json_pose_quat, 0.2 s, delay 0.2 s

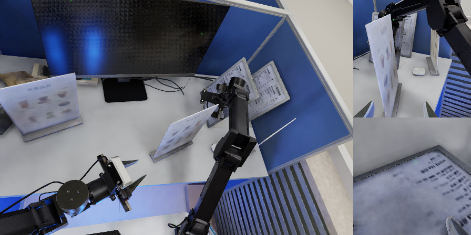R 538 -543 93, 47 -14 -87, 85 -19 49, 87. L 186 -113 257, 42 -91 -3, -91 -42 1, 45. Camera 10 -7 878, 46 -33 -82, -15 -94 30
{"right": {"position": [0.538, -0.543, 0.093], "rotation": [0.207, 0.758, 0.602, 0.144], "gripper": 0.087}, "left": {"position": [0.186, -0.113, 0.257], "rotation": [0.378, 0.606, -0.384, 0.586], "gripper": 0.045}}

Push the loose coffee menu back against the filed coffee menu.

{"right": {"position": [0.527, -0.601, 0.087], "rotation": [0.236, 0.769, 0.587, 0.089], "gripper": 0.088}, "left": {"rotation": [0.378, 0.607, -0.383, 0.585], "gripper": 0.046}}
